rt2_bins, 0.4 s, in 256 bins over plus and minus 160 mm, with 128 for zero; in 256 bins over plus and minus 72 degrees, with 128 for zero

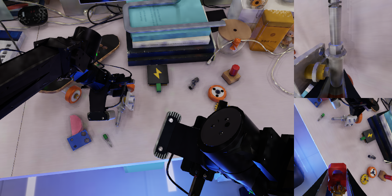R 218 -76 175, 55 32 -77, 81 -43 40, 27. L 413 49 47, 5 -52 -85, 29 82 -49, 18. Camera 77 17 605, 49 -5 -87, -11 -99 0

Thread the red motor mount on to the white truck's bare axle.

0 132 132 122 126 127 127 255 98 107 132 109 147 142 255
